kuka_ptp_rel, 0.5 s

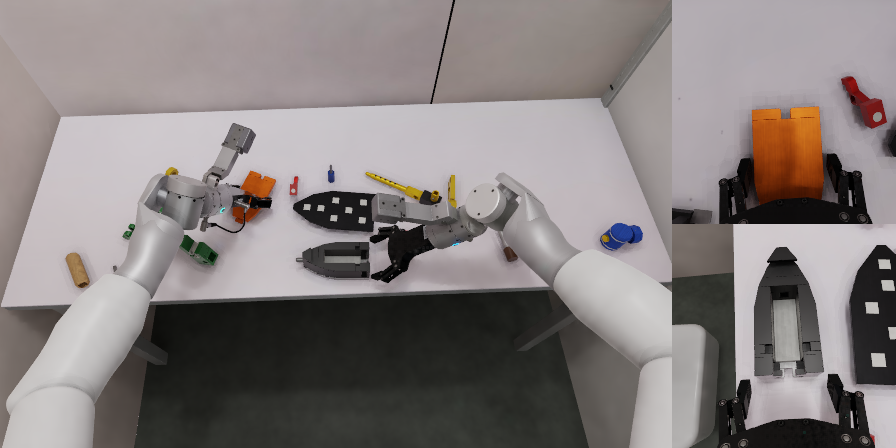R joints 76 30 -104 -54 52 0 55, 510 -78 41, 0 69 -73, 100 0 0, 72. L joints -58 23 56 -46 -48 44 -9, 670 186 19, 55 -24 -80, -40 -92 0, 71. Camera 147 -7 867, 47 1 -88, 0 -100 -1

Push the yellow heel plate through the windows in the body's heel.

R: GRIP(72.2)
L: PTP_REL {A1 0.00, A2 0.03, A3 -0.02, A4 -0.20, A5 0.01, A6 -0.32, A7 0.22}
L: GRIP(23.3)
